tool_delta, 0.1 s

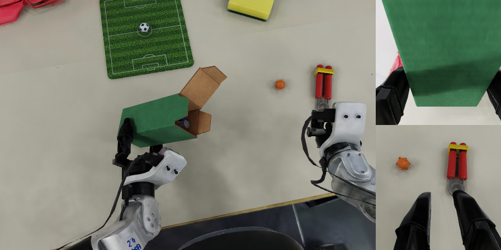R 262 613 251, 2 50 87, 100 -1 -2, 24. L -85 604 212, -5 17 98, 61 79 -11, 64. Camera 672, 0 94 35, 100 0 0

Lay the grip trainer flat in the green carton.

R494511502494502504501 L500500500500500500459
